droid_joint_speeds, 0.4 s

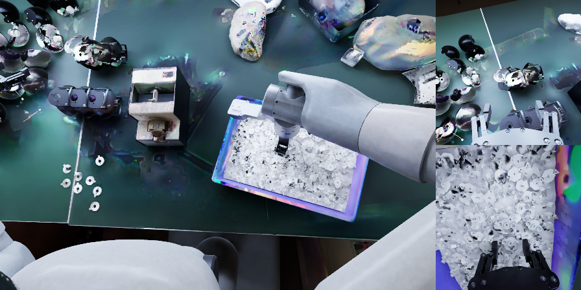R joints 90 50 -124 -104 57 57 22, 335 -242 51, -4 -3 -100, 93 -35 -3, 40. L joints -4 29 -32 -109 12 59 -65, 470 415 268, 79 -20 -57, -26 -97 -1, 71. Camera 147 -193 845, 22 16 -96, 3 -99 -16

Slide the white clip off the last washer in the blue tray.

[0.05, -0.02, -0.07, -0.01, 0.06, -0.02, -0.04, 0.43, 0.00, 0.00, 0.00, 0.00, 0.00, 0.00, 0.00, 0.00]
